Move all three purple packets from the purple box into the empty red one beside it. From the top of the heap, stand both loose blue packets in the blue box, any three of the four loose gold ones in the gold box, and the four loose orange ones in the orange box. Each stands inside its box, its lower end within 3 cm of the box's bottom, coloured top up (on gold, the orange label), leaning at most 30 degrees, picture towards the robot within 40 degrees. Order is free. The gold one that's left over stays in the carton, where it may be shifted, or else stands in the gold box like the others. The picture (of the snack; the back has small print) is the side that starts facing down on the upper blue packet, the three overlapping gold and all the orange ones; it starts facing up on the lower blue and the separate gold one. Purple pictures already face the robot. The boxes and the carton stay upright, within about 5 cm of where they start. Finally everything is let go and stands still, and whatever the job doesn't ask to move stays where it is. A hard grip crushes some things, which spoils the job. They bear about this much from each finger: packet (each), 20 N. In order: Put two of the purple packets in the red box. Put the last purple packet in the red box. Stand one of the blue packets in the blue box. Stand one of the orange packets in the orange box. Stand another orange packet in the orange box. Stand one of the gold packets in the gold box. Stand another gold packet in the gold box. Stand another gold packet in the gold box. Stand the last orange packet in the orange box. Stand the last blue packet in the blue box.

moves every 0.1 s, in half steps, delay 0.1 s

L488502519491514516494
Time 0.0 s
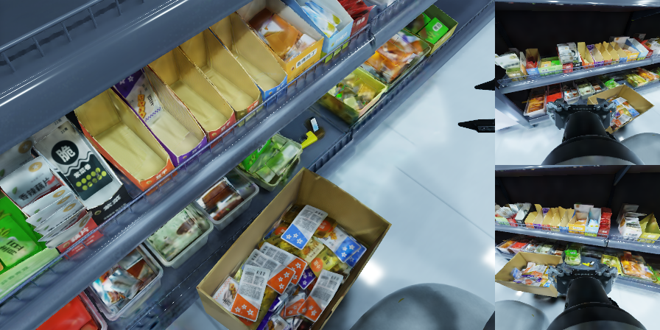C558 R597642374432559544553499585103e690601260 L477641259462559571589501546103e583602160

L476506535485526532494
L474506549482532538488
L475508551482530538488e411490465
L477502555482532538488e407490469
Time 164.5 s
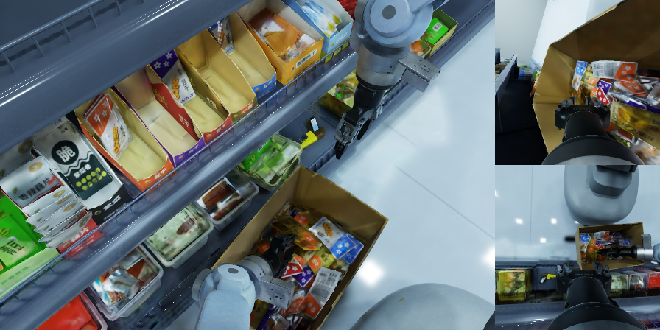C558 R551670367494599488432487428075e611526378 L528724339549565558485572432036e486608234

R473570470500500500494 L488494484500500500540
R470590456500500500488 L482476481500500500530
R470590459500500500488 L485456484501502501511
R467588459500500500488e455584499 L485430489
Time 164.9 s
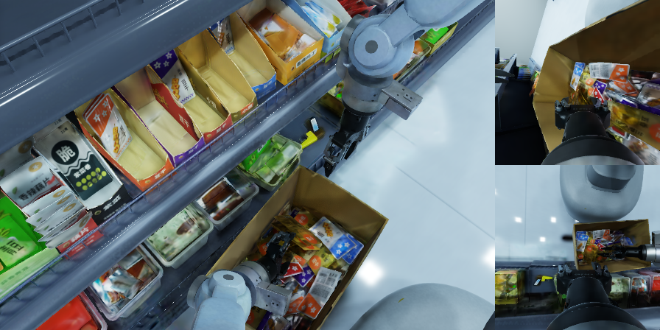C558 R545683362494599489433488427065e602535378 L526722335549565557485571431074e483605231

R467590462500502500488e460588496 L485412492
R467590462499502501488 L480400495503506500500
R467588462500500500488 L476396497501514501500
R466588463501500501488 L452412505500532506500
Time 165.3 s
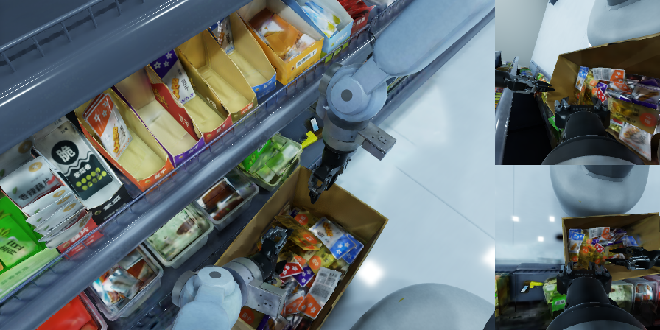C558 R538700354493599489433487427049e593551376 L522706331551566555483571431075e477596224

R466588463501502501488e474596479 L434426513499546510500e475452548
R469590463500502500491e483602477 L405432521499538516500
R467590462499502501495 L393426522501528514500
R481554477 L396420511499506518500e459348560
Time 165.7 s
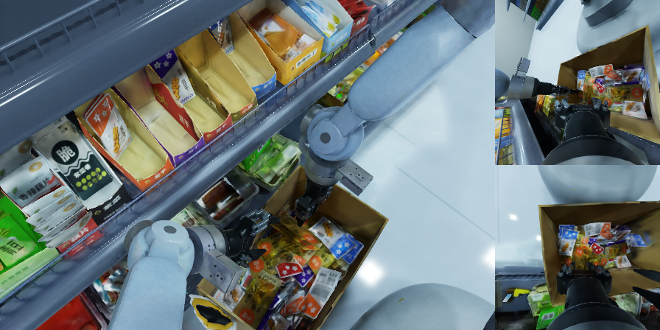C558 R531717346492599490433487427036e587567372 L511691332561569540462569438075e471584229

R496520496 L388418490494492530500e465356500
R499502507e519516506 L400410476500476538500
R500502503e523518507 L446414464503472538500
R504504498 L479414449506478541500
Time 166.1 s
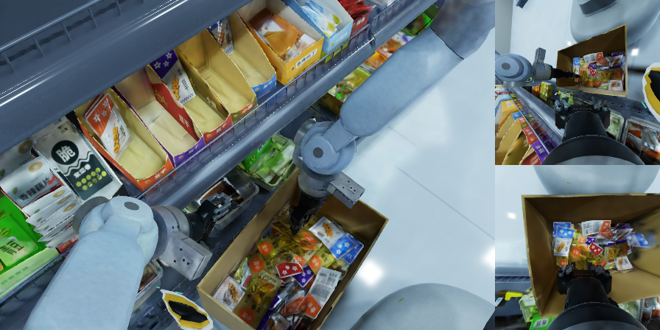C558 R529721344492599490433487427035e586574370 L490677330539581544455558433075e465560226

R504502498 L489412450511484545500
L500418443514492547500
L507422439516498547500e528488383
Re517516505 L513426439519504547500e537500382
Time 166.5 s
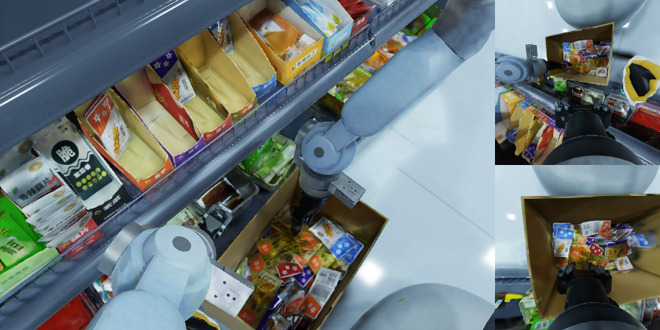C558 R529722344492599489433487427035e587575370 L483661318504585552444545430075e468550203

Re520518505 L513430439521508546500
L515438438521512546500
L513440439522514544500
L515444438522518541500
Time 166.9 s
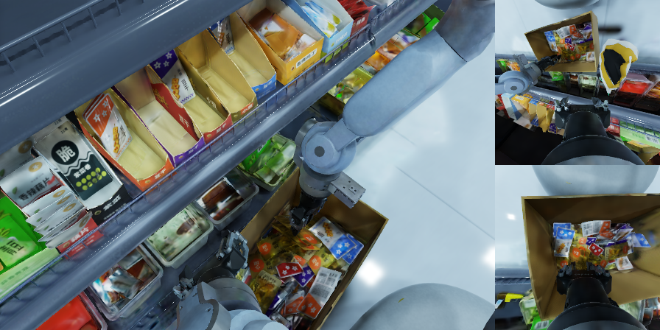C558 R530722344492599489433487427035e589577371 L482648306479573565426531440075e477551180

L514448437520518540500
L511474461511508521500
Re511512502 L509496484
Re510510501 L503496503
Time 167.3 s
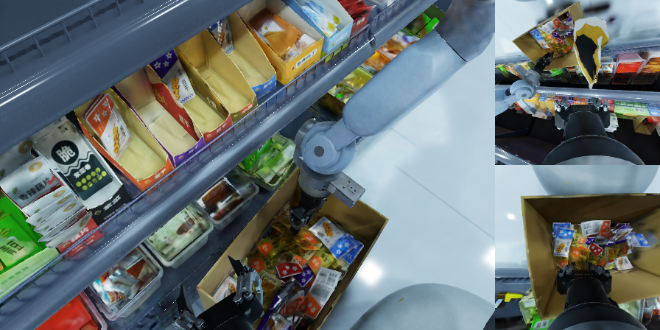C558 R529722344492599490433487427035e589577371 L484640296470560574416519450075e491552162

L500496503
L500496503
L500496503
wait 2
R506506511508520494500
R515514522515540487500
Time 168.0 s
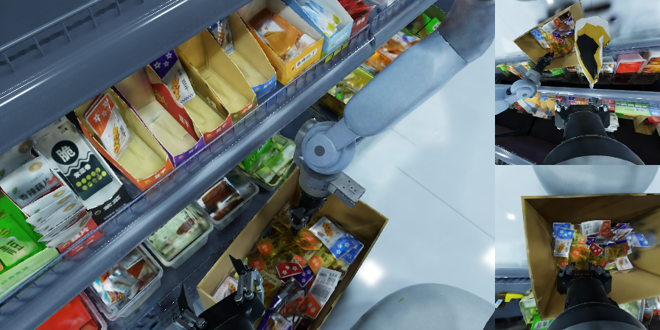C558 R530722345492599491430488429035e590578371 L484640296470560574415520450075e491552162

R516518518516546485500
R515516519515546487500e505542486
R508510512510526492500e510530492
R501504501501508499500
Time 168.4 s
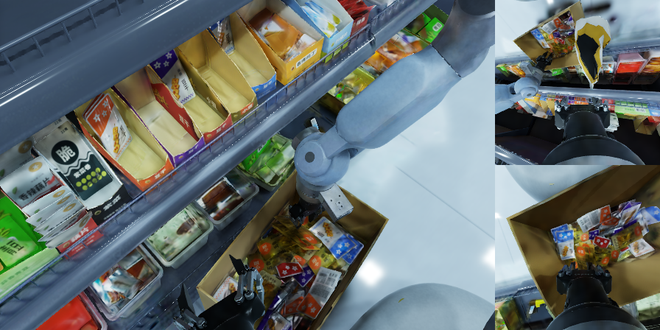C558 R533725349501600503412502452035e590583369 L484640296470560574415520450075e491552162

R501500501
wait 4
R499506501504500496500
R499510501508498491500
R497514497509498490500
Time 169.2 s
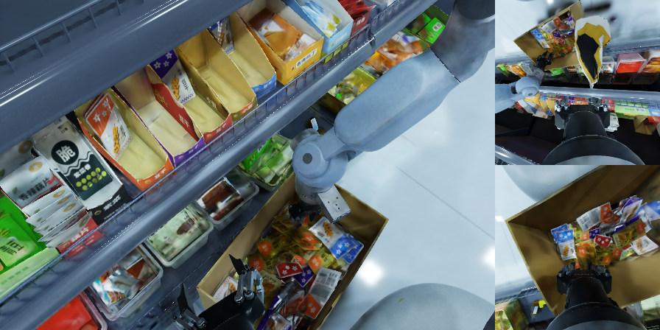C558 R533725350503600505412505453035e590585368 L484640296470560574415520450075e491552162

R500514500508498488500
R500512503507498490500e488528478
R499512501507498493500e495530479
R500516497505500494500
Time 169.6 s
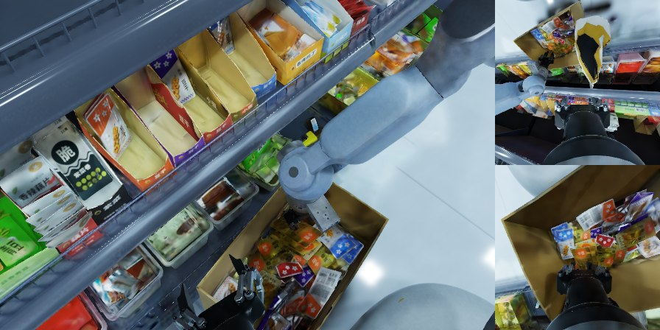C558 R533728350510599511413514452035e585589363 L484640296470560574415520450075e491552162

R497514497504498493500
R499512501505498491500
R502514504504500496500e501526484
R504516501e514528491
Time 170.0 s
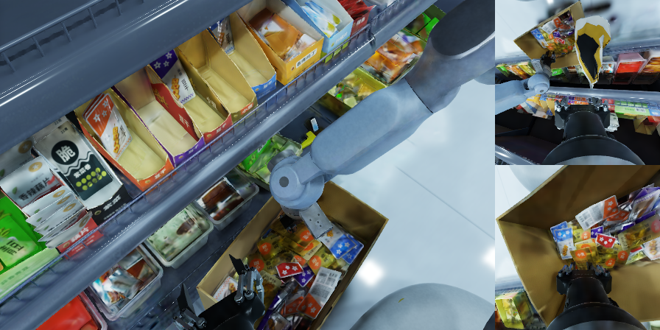C558 R532730350514598515415520452035e582592359 L484640296470560574415520450075e491552162

R500500500500500500500
R500500500
hold
hold
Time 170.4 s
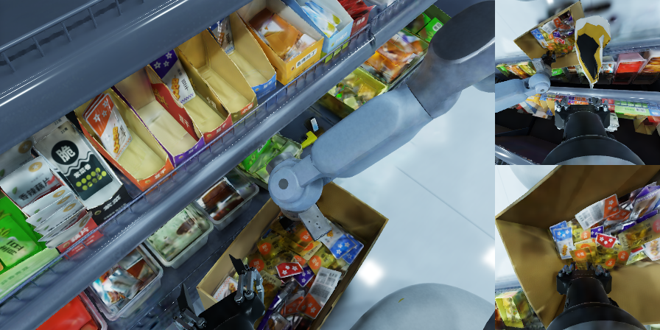C558 R532730350514598515415520452034e583595358 L484640296470560574415520450075e491552162

R501500499
R501498499
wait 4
R501504501
R501510501
R503510500
R500500500
R500500500
hold
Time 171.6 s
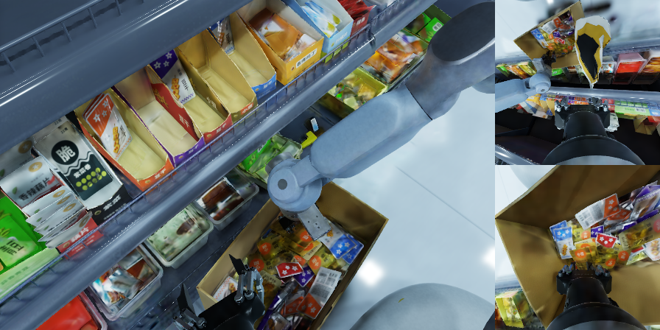C558 R532730350515598516415521452034e584595358 L484640296470560574415520450075e491552162

hold
R500500500
R500498500
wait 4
R501502499495504512500
R501504499490510523500
R500500500500500500500
R500500500500500500500
R491502495497502506500
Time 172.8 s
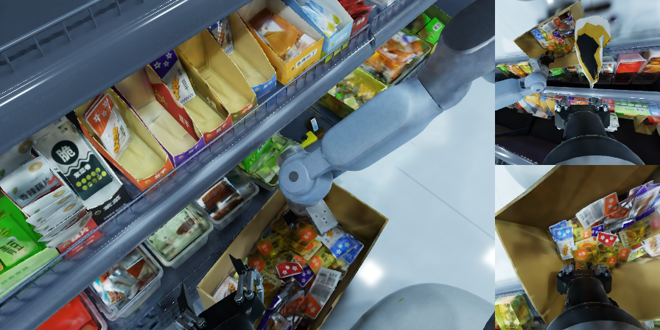C558 R532731350509599513413514453034e588594362 L484640296470560574415520450075e491552162

R507502507
R501496501
R501492499
R500494497
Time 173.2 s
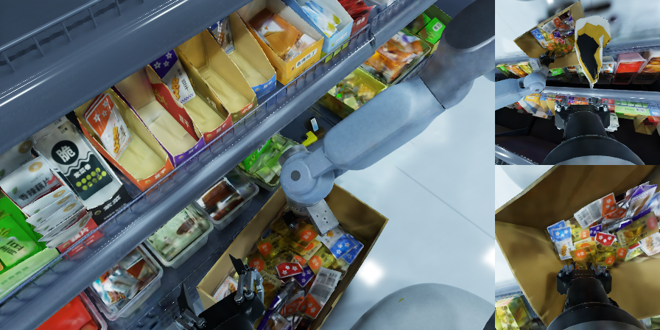C558 R532731350508599512412512454034e588594362 L484640296470560574415520450075e491552162

hold
R496498502
R496498502
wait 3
R499500499503498497540
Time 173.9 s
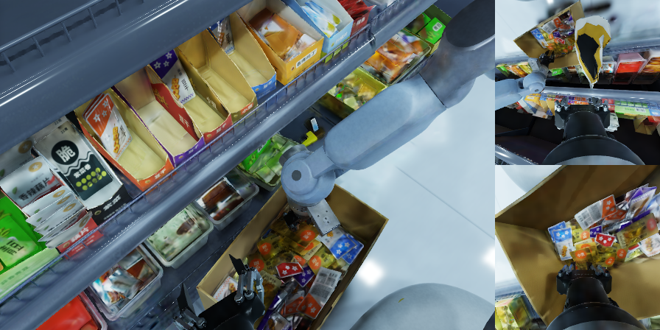C558 R532730350508599511412512454034e589594362 L484640296470560574415520450075e491552162

R500500497503496494540
R500502497501498496538
R504502501501500499518
R506502503501500499507
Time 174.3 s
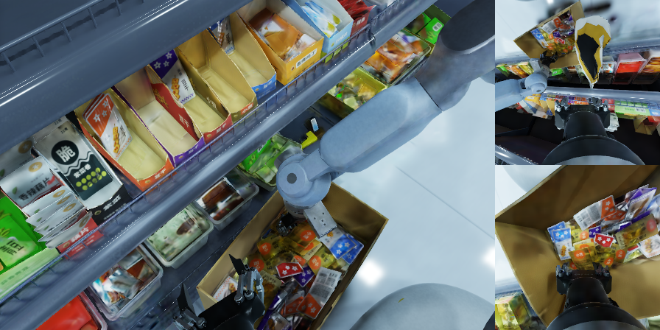C558 R531730350509599512413514453077e587594361 L484640296470560574415520450075e491552162

R506502500
R504502501
hold
hold
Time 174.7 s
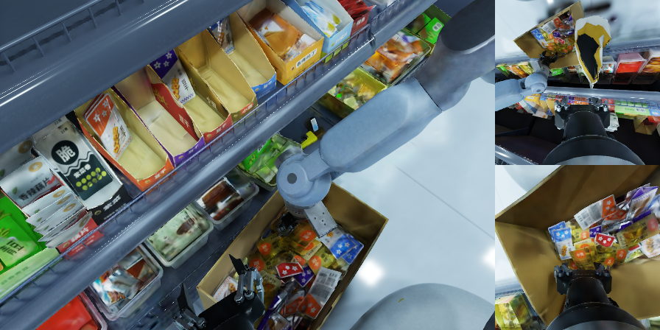C558 R532730350510599513413515454081e587594361 L484640296470560574415520450075e491552162

R503506500
R503510500
R501512501
R500512500
R501512501e511520494
